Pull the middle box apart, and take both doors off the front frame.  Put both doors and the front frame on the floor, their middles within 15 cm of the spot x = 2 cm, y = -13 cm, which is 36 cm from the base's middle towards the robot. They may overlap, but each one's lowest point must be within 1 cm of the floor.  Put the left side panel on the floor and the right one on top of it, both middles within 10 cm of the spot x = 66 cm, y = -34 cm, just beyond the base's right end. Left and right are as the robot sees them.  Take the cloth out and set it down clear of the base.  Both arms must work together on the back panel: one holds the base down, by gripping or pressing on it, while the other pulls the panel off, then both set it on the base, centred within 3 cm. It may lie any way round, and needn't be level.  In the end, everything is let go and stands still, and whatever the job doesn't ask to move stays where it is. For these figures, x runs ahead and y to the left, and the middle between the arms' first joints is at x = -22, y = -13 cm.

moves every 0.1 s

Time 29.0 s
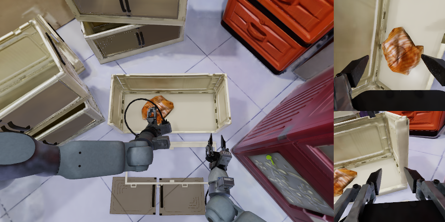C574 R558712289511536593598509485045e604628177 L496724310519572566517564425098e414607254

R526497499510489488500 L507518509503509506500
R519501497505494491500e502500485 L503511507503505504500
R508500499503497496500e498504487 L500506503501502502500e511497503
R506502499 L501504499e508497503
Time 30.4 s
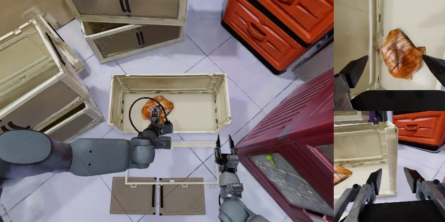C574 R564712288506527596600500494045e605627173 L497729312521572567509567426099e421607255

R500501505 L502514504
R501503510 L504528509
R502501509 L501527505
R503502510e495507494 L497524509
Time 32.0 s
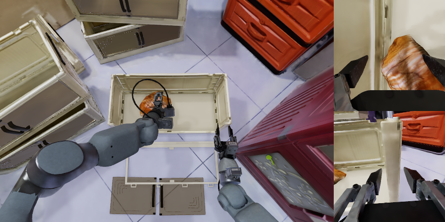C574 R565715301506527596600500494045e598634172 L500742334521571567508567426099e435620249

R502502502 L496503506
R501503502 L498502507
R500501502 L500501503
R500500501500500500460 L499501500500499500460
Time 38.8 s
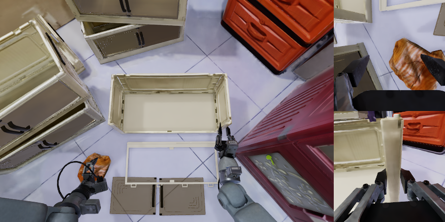C574 R565715302506527596600500494025e596636170 L430729252508581558508558419094e372597233

L525460497501502498493
L543481516502505498479
L554496530503506498483
L562504537504507498473e544514535
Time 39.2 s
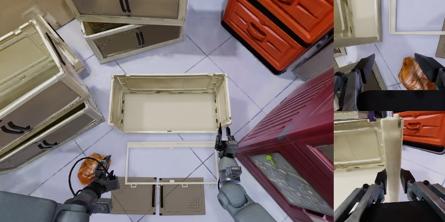C574 R565715302506527596600500494025e596636170 L448722258514579559504559419073e378597238

L559506537504507499481e548511534
L559505539504508500473
L557506540504507500481
L558505540504506499473
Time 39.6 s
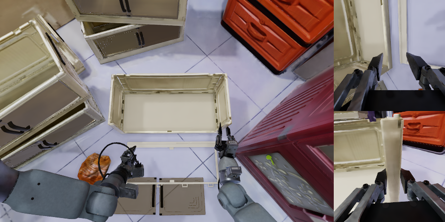C574 R565715302506527596600500494025e596636170 L472725271522577560496562422042e397601250

L557506539504506499481e552502522
L557506539504507499473e555500520
L557505541505508500481
L548512543504505500477
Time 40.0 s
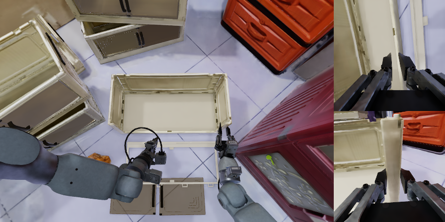C574 R565715302506527596600500494025e596636170 L496729284529574560489565425011e417603256

L544518544503504499486
L531531547502502500494
L522540549
L512543547
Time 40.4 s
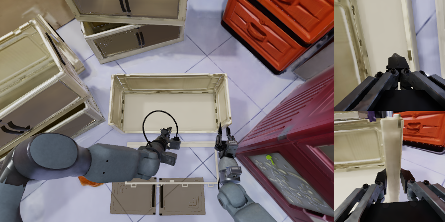C574 R565715302506527596600500494025e596636170 L510741300532574560487566426000e433610254

L508542544e525542475
L500532526e510537476
L492524509501497500500
L494515498
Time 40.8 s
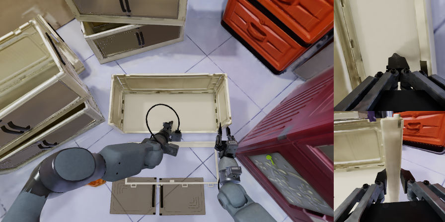C574 R565715302506527596600500494025e596636170 L512752309531572562487568427000e439622247

L497509495
L495508493
L495508493e494507495
L495508493e494507495
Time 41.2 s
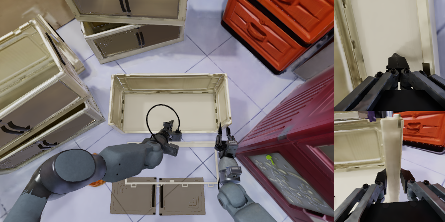C574 R565715302506527596600500494025e596636170 L512752309532571563487569428000e438623246

L495508493
L495508493
L495508493
L495508493
L495508492
R500494502 L495508493
R500488504 L495508493
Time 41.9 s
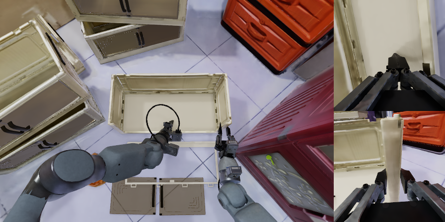C574 R565715302506528596600500494025e597635170 L512752309532571563488569428000e438624246

R500482504 L495508493
R499478504 L495508493
R499477504 L495508493
R498479502e505496491 L494508493
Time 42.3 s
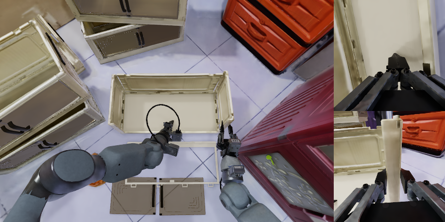C574 R566708302506528596600499494025e600632169 L512752309532571563488568428000e438624246

R497480501e504496490 L494508493
R497480500 L495508493
R497487501 L494508493
R497494502 L494508493
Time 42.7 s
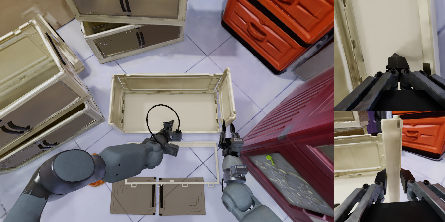C574 R566703302506527596600500494025e602631167 L512752309532571563488568428000e438624246

R497499501 L495508493
R497499501 L494508493
R497499501 L494508493
R497499501 L495508493
R497499501 L494508493
R498499500 L495508493
L495508493
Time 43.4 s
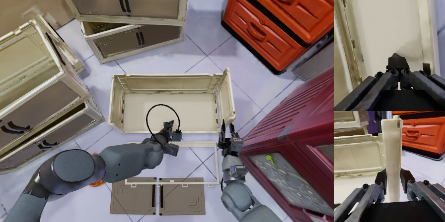C574 R565702302506527596600500494025e602631167 L512752309532571563488568428000e437623246

L494508493
L494508493
L495508493
R501500489 L494485488497497499500
R502499478 L494461483497494497500
R496504475499500505490 L491451487496486489500
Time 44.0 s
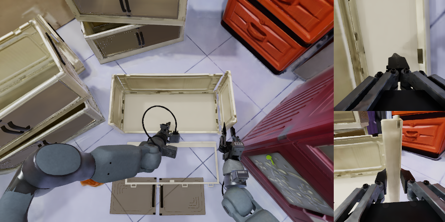C574 R565702298506527596600502493025e603630164 L508743306528572563496566425000e429619249

R490507478499500510490 L488455489494480483500e446494497
R478512487499501519490 L478464488493477482500e445502488
R472515494499502525490e480519486 L478464488492476482500
R468515498500502528490e473524484 L481463487493476482500
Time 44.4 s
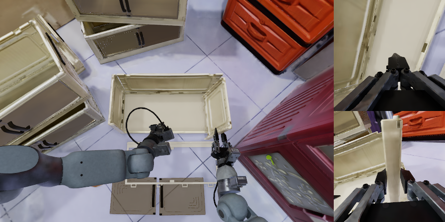C574 R555707293498529596595531493025e599633160 L499728303524572565536556425000e409618246

R473517497499504528490 L479462490494476482500
R476518497499503527490 L479464488493477482500
R472517498500502527490 L478463490493476482500
R475520498499503527490e463524486 L478462491494476482500
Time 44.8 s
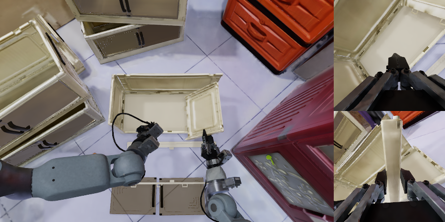C574 R544713293490527596574566489025e588641157 L488713300518573566572536440000e393618238

R476524498498503528490e458524485 L478462491494476482500
R483527498499504528490 L477463491494476483500
R487530499499503527490 L477462492494476483500
R487532499498503527490 L472465497495478484514
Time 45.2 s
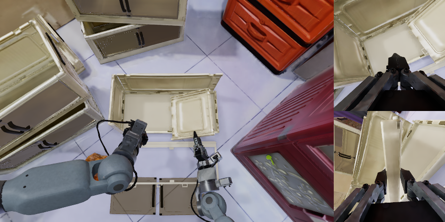C574 R535724292482522596540591486025e573650155 L478699297514575564594511467001e382617229

R488532501499503527490 L467467503497479486506
R488532502499503527490 L457473514498482491517
R488533502498503526490 L452478521499485495512
R494530501499502516490 L445481529500486498526e479488483
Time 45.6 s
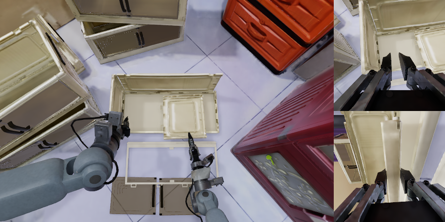C574 R529735292478515596503599485025e560655162 L460689303507577564600499491019e372611223

R499527501499501506490 L444483533501487499519e483490484
R503520501 L456490525501490500518
R502513501 L468494517500494501509
R500505501 L486498507500497500505
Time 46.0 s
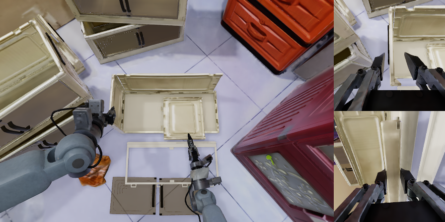C574 R529742293479516596500599484025e554656169 L446685311500577564600499502039e367608219

L492497506
R498499500500500500514 L497500502
R498499500500499500514 L498500501
R498500500500499500512 L498500501
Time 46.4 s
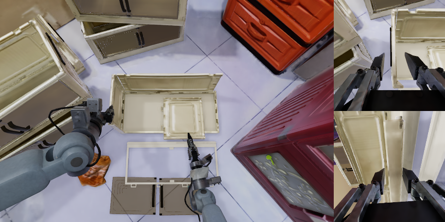C574 R529742293479516596500599484035e554656169 L445685311499576565600499502040e367608219

R500502499500500500505 L498500501
L498500501
R498501499 L498500501
L498500501
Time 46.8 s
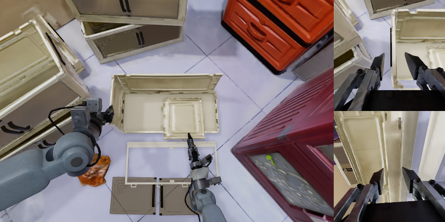C574 R529742293479515597500599484037e554656169 L445685311499576565600499502040e367608219

L498501501
R499502499
R499502499
hold
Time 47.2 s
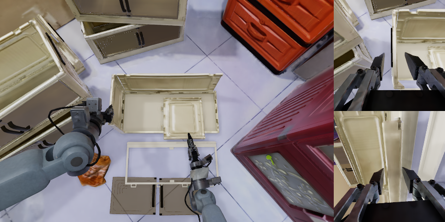C574 R529742293479516597500599484037e554656169 L444685312499576565600499503040e367608219

hold
hold
R502498486 L501508504
R505496472 L501517508
R494493472495497498494 L501523509
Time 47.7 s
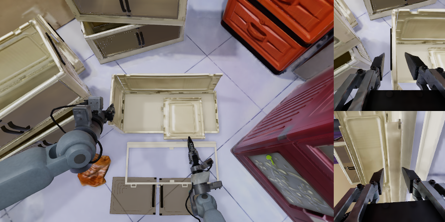C574 R530742287478517596501598483037e557655163 L445689314499576565600499503040e369610220

R479487481490494496494 L500524509
R455469498486490494484 L500521511
R440463506482488492487 L499519511
R435459515483487493480 L498513509
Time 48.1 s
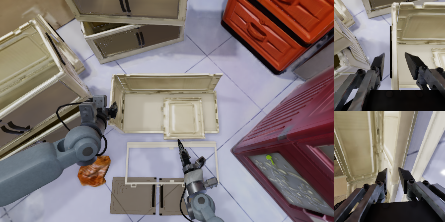C574 R514736285470544585516590459021e567652154 L445696319499576565600499503040e372613222

R437464518483487494487 L498509505
R448483532485488493489 L500504502
R455498544486489493495 L501502500
R462514552486490493500 L501501499499501500481
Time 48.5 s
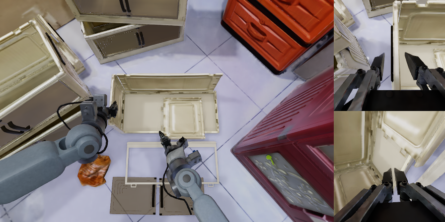C574 R493733297463566565532575443006e564653172 L445697320499576565600499503037e373613222

R467522554486491493500 L501501499500501501481
R476537547490495494494 L500500500500501501466
R482548538495498496495 L500500500500500500476
R495549515496499497500 L500500500500500500487
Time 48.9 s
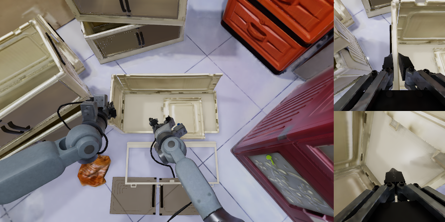C574 R481746314462574555540567438000e549652196 L445698319499576565600499502011e373613222

R505538503497500498500 L500500500500500500490
R510527495 L500500500500500500490
R508520490 L500500500500500500490
R507516489e508498503
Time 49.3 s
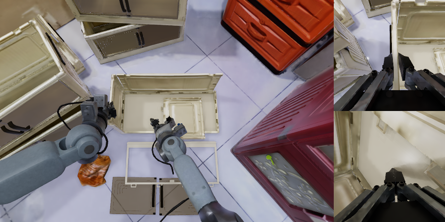C574 R482753315461573556539568438000e545651201 L445698319499576565600499502011e373613222

R508517487e509498503
R509517486498499497500
R509517486497500497500
R509516486496500498500
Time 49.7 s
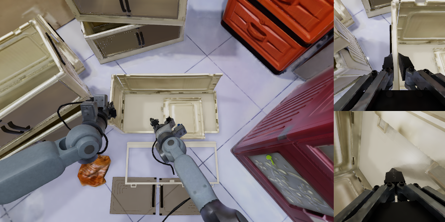C574 R482753315461573557540569439000e546650202 L445698319499576565600499502011e373613222

R509516486496500498500
R509517486496500497500
R509516486497500497500
R509516486497500498500
R509516486496500498500
R509517486496500498500
R509517486496500498500 L501495503
R509516486496500498500 L501491506
R509516486497500497500 L501487507
R510517486497500497500 L501483507
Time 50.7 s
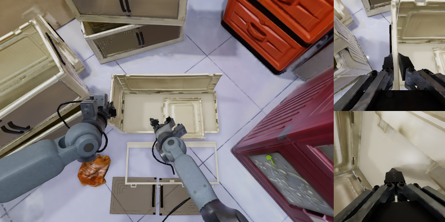C574 R481753315461573556540569439000e546650202 L445697319499577563600499502011e373613223

R510517486496500498500 L501479507
R510516486496501498500 L502476507
R510516486496501498500 L502482502
R510517486497500497500 L502484501
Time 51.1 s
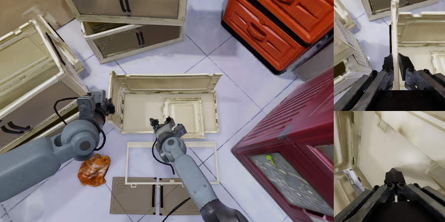C574 R481753315461573556540569439000e546650202 L445690321499577564600499502011e372611223

R510517486497500497500 L501488502
R510516486496500498500 L501493502
R510516486496501498500 L501496501
R510517486496501498500 L501497501
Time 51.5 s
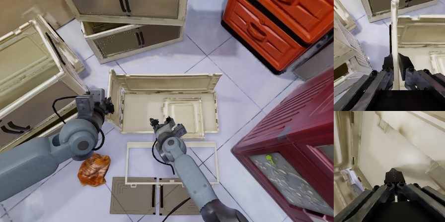C574 R481753315461573556540569439000e547650202 L445688321499576565600499502011e371610223

R510517486497500497500 L501498501
R510516486497500497500 L501498501
R510516486496501498500 L501498501
R510517486496501498500 L501498501
R510517486496500498500 L501498501
R510516486496500497500
R510516487497500497500
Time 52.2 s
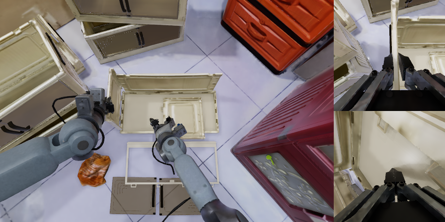C574 R481753315461573556540569439000e547650202 L445688321499576565600499502011e371610223

R510516486497500498500
R510517486497501498500
R510517487496501498500
R510516486496500497500
R510516486496500497500
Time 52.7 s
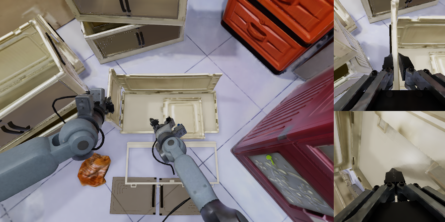C574 R481753315461573556540569439000e546650202 L445688321499576565600499502011e371610223

R510516486496500497500
R510517487497500498500
R510517487497500498500
R510517486496501497500
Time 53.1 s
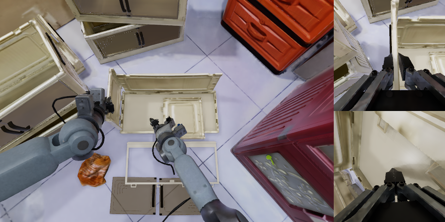C574 R481753315461572557540569439000e546650202 L445688321499576565600499502011e371610223

R510516486496501497500
R510516486496500497500
R510516486496500498500
R510517486496500498500
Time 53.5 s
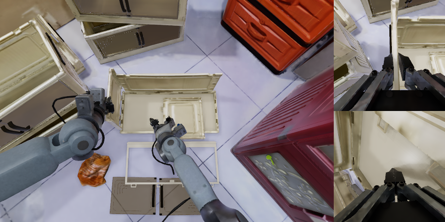C574 R481753315461573556540569439000e548650201 L445688321499576565600499502011e371610223

R509492482497501498514 L499500489
R507467478498502499506 L499500479
R515455468504505504508 L502503475499500495490
R521453462510508508500 L505504477499500491490
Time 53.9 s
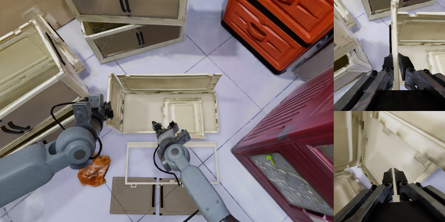C574 R488741306464571560536570438007e559652188 L446687315502576565600495502011e368609219

R534465448509510508511 L511502484498499482490
R534467446509510508509 L516501490498499475490
R532463452510510508514 L513500495499498473490
R533466453509510508510 L512502494498497473490e488500474
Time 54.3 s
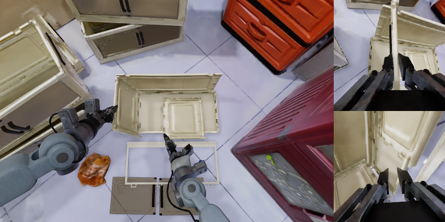C574 R502728287467558575519582445020e574650161 L454686311529571564592460503011e362606211

R528466460509509507514 L511504495498497473490e491504476
R525467468509508505509 L511504495498497472490
R517466479509507504511 L509505495498497473490
R512467487510506503507e499491469 L509505496498497473490
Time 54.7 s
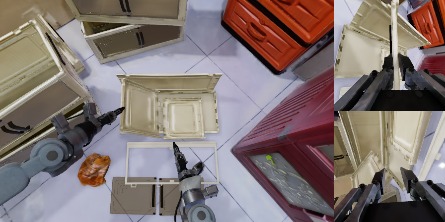C574 R511714277472544585508589456034e580644144 L461685309555555563567426506011e360609204

R507466493510505502509e495494475 L510505496498497473490
R507468495510505501506 L511506495498497473490
R506466498511504501509 L512507494498498473490
R506467498510504501506 L511507495497498473490
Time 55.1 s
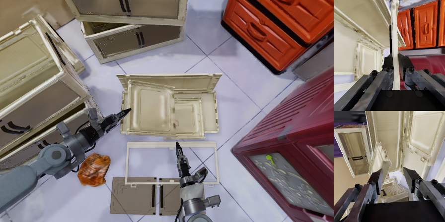C574 R514699276477530593504595470043e578642136 L468685307571530563532406509011e363616200

R506467497510505501509 L509507496497498475490e520534488
R505466497510505502506e490498483 L509507497498497476490e524535488
R504470499509504502508e488499486 L505506498498497482490
R505472502509504501506 L501508498498498489490
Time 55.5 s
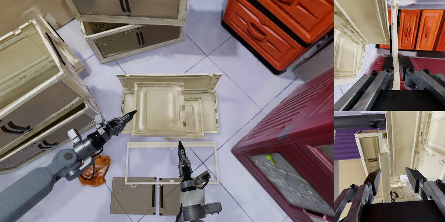C574 R516686276482516597500599484052e575642132 L472686306576509564502401512011e371627198

R503484511506503500500 L498504500499499495490
R499495520 L498504500
R498500526 L498502500
R497501526 L498501500
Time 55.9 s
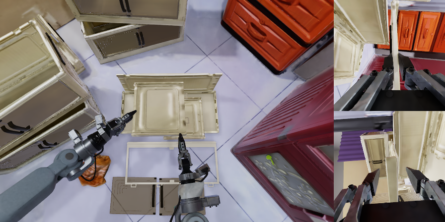C574 R516683283484512598500599488054e572645136 L472686306576507564499401512011e372629198

R498502519 L498501500
R498502513 L498501500
R499502505e494503502 L498501500
R499501501e495501498 L498501500
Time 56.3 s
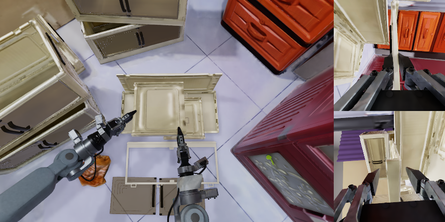C574 R515683288484512598500599488054e570647139 L472686306576507564499401512011e372629198

R501502500500500500460 L498501500
R501502499500500500460
R501501499500500500460
R501501500500500500474
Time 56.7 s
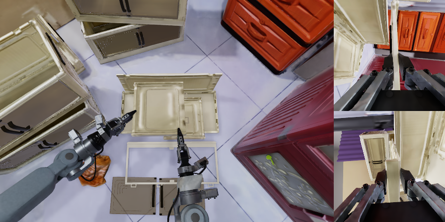C574 R515684288484512598500599488025e569647139 L472686306576507565499401512011e372629198

R501501500499500500476
R501501500499500500476
R501501500500500500476
hold
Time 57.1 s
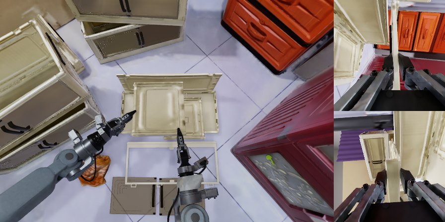C574 R514684288483512598500599488025e569647139 L472686306576507565499401512011e372629198

hold
hold
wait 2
L500500500500500500530
L500500500500500500530
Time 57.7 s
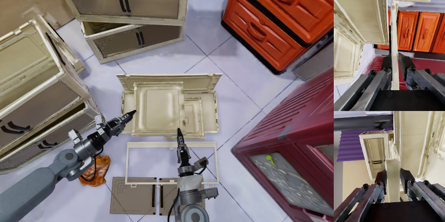C574 R515684288483512598500599488025e569647139 L472686306576507565499401512023e372629198

L500501500500500500525
L500501500500500500508
hold
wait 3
R511496500 L485498486501500501500
